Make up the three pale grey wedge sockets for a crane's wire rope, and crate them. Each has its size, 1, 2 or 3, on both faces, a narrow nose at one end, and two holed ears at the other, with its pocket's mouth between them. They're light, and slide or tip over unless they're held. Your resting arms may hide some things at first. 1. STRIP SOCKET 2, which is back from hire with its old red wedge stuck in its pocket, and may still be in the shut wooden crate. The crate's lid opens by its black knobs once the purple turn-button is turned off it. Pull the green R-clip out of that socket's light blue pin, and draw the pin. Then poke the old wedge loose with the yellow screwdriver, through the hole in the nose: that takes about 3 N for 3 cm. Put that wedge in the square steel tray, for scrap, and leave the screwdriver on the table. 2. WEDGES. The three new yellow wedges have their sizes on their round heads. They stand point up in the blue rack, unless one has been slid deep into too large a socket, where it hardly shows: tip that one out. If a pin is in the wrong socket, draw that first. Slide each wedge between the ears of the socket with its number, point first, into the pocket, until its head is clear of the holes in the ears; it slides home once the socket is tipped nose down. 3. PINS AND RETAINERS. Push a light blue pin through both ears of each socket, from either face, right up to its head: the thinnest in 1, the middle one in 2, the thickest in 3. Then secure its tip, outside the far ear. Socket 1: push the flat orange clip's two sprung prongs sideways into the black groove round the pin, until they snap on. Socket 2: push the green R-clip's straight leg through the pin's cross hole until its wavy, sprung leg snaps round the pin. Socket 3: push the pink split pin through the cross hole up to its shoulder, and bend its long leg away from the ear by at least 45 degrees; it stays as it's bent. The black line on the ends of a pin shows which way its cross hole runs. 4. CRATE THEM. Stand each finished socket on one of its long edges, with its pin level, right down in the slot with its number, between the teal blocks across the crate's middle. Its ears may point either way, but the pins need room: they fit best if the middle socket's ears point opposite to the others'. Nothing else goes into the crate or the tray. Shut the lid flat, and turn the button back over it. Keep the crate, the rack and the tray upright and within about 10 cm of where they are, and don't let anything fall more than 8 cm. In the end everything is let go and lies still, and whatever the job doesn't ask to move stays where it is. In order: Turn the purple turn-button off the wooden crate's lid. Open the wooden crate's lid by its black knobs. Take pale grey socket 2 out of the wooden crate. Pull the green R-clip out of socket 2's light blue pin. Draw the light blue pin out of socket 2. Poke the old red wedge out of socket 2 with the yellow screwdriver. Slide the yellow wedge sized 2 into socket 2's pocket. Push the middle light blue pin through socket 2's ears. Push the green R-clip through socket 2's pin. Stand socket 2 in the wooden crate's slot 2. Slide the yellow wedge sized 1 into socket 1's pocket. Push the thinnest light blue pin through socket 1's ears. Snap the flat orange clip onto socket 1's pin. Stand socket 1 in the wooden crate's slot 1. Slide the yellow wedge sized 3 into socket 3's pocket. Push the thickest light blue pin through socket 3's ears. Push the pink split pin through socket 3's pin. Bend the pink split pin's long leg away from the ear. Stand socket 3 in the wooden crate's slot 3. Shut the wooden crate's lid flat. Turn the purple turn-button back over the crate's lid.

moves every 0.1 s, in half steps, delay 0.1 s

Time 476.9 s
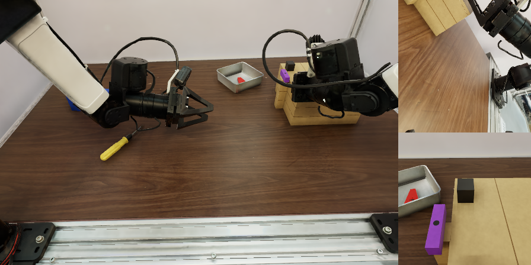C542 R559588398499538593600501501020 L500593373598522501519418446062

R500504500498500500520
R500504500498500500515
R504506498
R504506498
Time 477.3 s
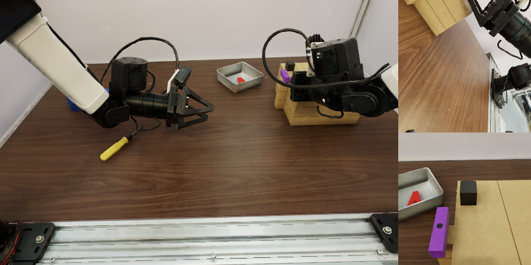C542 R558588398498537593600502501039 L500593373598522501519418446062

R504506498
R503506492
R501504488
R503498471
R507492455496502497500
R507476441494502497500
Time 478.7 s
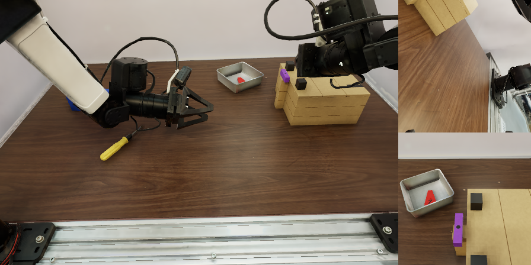C542 R556568391496548587600503503039 L500593373598522501519418446062

R507458507433498494500
R504486503423496493495
R504500500419494494495
R503510494421494495494
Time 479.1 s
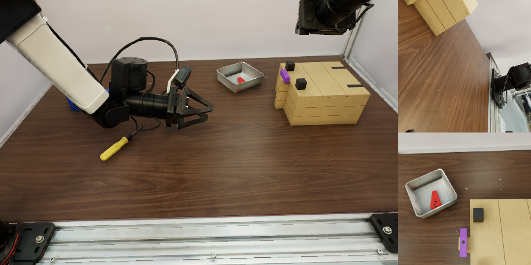C542 R555555399495567574600505502036 L500593373598522501519418446062

R503516488425496497500
R502536486429496498500
R501550490431496498500
R503576490433496498500
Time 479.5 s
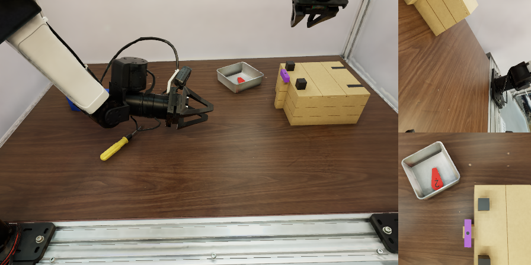C542 R553555405494586550600506502032 L500593373598522501519418446062

R503592490436496500500
R504586481445496499500
R504566479458494499500
R501530478474494501500
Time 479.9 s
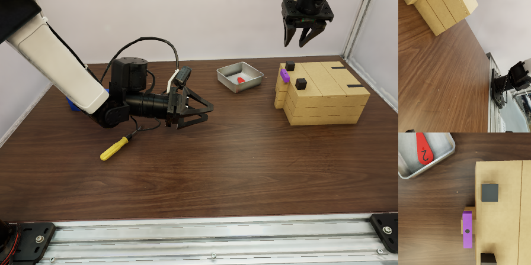C542 R553570407494597525600506500032 L500593373598522501519418446062

R502504480486494502500
R504490481492496501500
R506488485494498499500
R507488487
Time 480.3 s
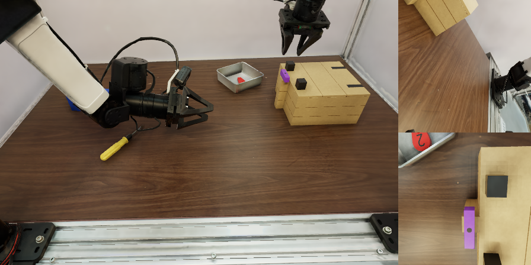C542 R552573406493598518600507501032 L500593373598522501519418446062

R507490487
R507496487
R505502489
R503504494
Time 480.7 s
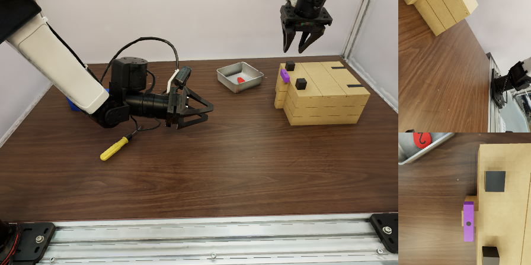C542 R552571405493598517600507501032 L500593373598522501519418446062

hold
hold
hold
hold
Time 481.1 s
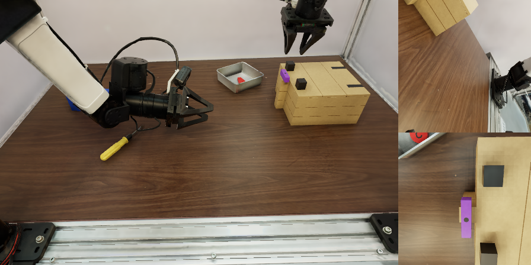C542 R553572404494599515600506501032 L500593373598522501519418446062

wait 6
R499510506498498500500
R499520508496498498500
R498544514487498493500
R496566517481498490500
R496578517476498489500
R501584506474498489500
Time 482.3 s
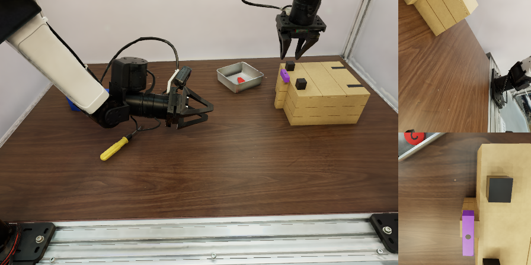C542 R552578408496599511600504501032 L500593373598522501519418446062

R506564497481498490500
R507542493489498495500
R505516491496498497500
R505510489
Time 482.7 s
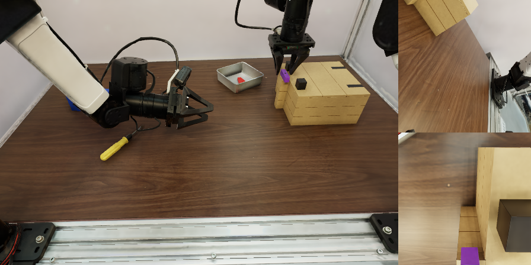C542 R551589409500600502600500502032 L500593373598522501519418446062

R505508489
R505506489
R505504489
R505502489
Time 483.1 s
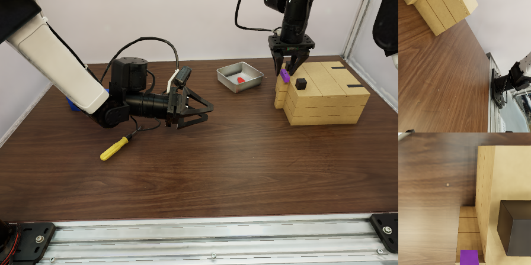C542 R552590409500600502600500502032 L500593373598522501519418446062

R505504489
R505500491
R503496494
R500490498
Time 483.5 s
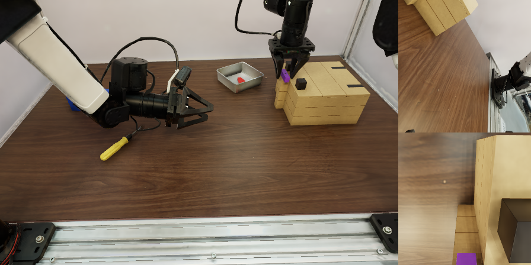C542 R552591408501600499600499502032 L500593373598522501519418446062

R500490498
R502490500
R502490500
R502490500
R502492500
R500492500
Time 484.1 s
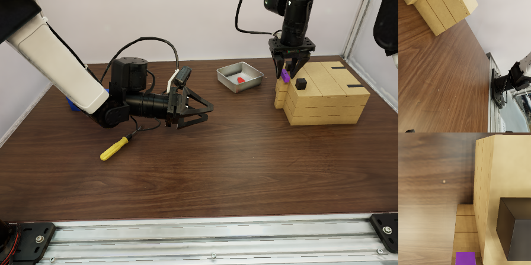C542 R552591408501600500600499502032 L500593373598522501519418446062

hold
hold
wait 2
R500502502500500502495
R500502502500500502495
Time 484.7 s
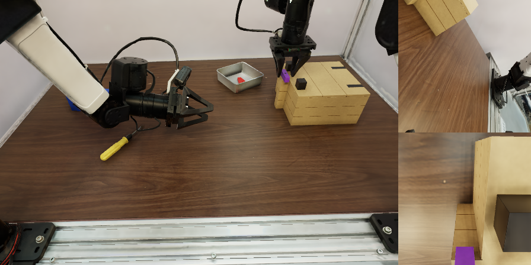C542 R552590408501600501600499502032 L500593373598522501519418446062

R500502500500500500492
R498502498498500500492
R500502498498500500492
R500502500498500500492
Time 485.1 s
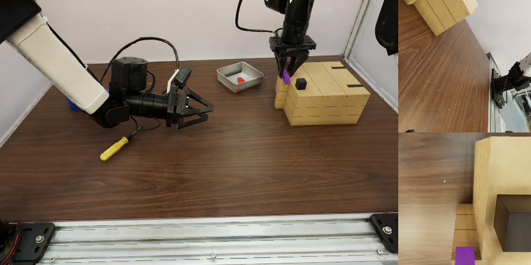C542 R552590408501600501600499502021 L500593373598522501519418446062

R498502500500500500492
R498502500500500500492
R498502500500500502494
R502502502500500500495
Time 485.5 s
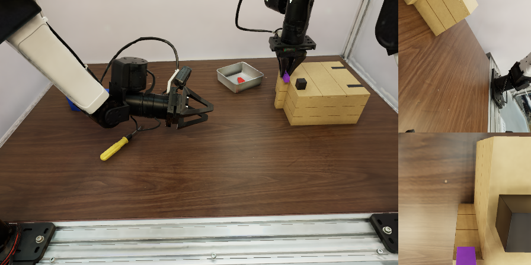C542 R552590408500600501600500502012 L500593373598522501519418446062

R500502500500500500495
R500502498498500500495
R500502498498500500506
hold
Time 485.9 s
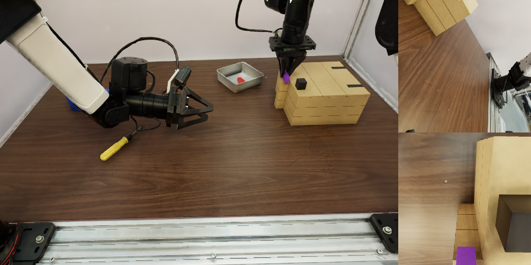C542 R552590408500600501600500502012 L500593373598522501519418446062

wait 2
R500502500500510500500
R500502502500522500500
R500502502500546500500
R500502500500570500500
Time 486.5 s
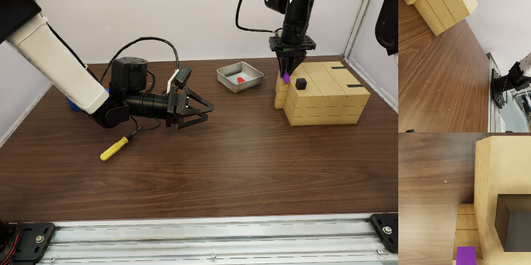C542 R552590408500600501600500499012 L500593373598522501519418446062

R500502500500592500500
R500502500500608500500
R500502500500616502500
R500502500500622502500
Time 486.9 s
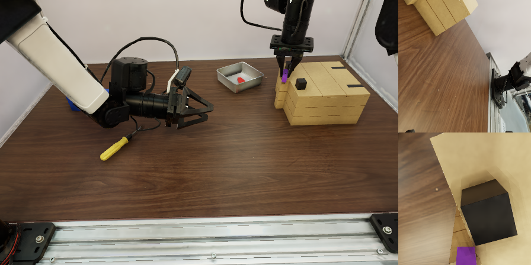C542 R552590409500600501593500463012 L500593373598522501519418446062

R500502500500624502500
R500502500498624502500
R500502498498624502500
R500502498498622502500
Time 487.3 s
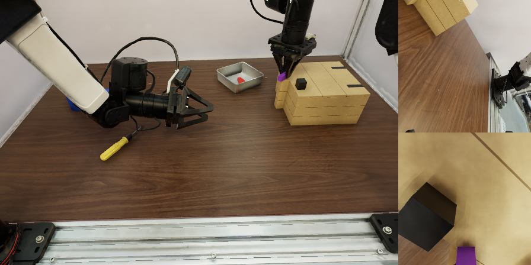C542 R552590409501600500561500421012 L500593373598522501519418446062

R500502500500610502500
R500502500500600502500
R500502500500570502500
R500502500500546502500
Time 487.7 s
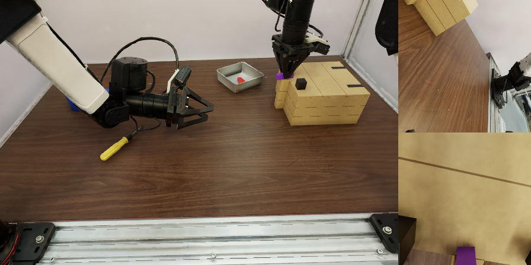C542 R553590409501600500518500402012 L500593373598522501519418446062

R500502500498528500500
R500502498498518500500
R500502500500512500500
R500502500500510502518
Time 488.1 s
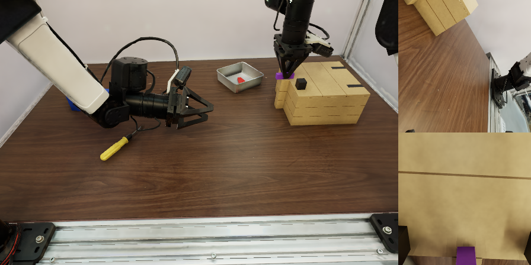C542 R553590409501600500506500400012 L500593373598522501519418446062

R500502500500506502518
R500502500500504500514
hold
hold
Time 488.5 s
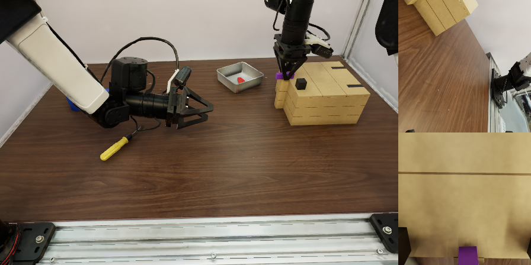C542 R552590409500600501502501400029 L500593373598522501519418446062

hold
R502494498
R502490498
R502472496502498502500
R503452496
R503430494511498505500
R503410494517498508500
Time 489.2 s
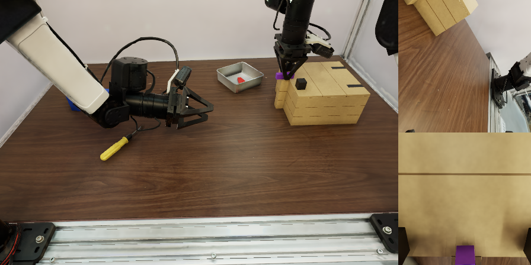C542 R552589409500600501501501400029 L500593373598522501519418446062

R505422489515498506500
R505434489513498507500
R505464489506498503500
R503484492
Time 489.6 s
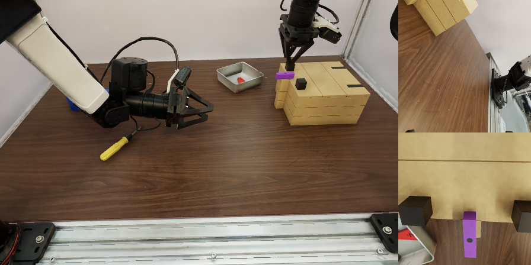C542 R552578409496599509501510400029 L500593373598522501519418446062

R503496494
R502496496
R502496496
R502494496
R502494496
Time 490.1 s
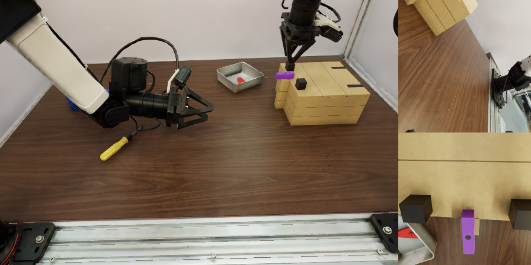C542 R553577408496599509501510400029 L500593373598522501519418446062

R502494498
R502494498
R502496498
hold
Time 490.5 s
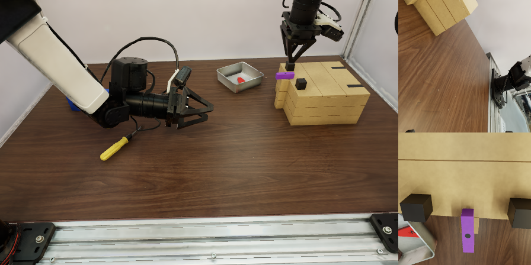C542 R553576408495599510501510401029 L500593373598522501519418446062

hold
hold
hold
hold
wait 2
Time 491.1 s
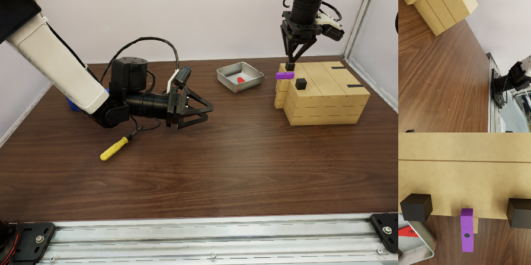C542 R553576408496599510502510401029 L500593373598522501519418446062

hold
hold
hold
hold
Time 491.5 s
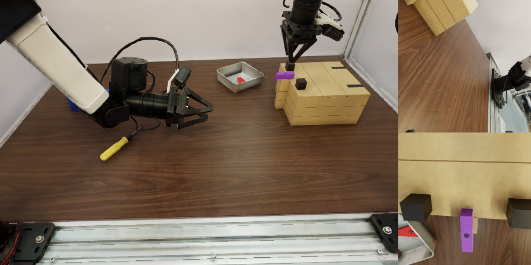C542 R553576408496599510502510401029 L500593373598522501519418446062

hold
hold
hold
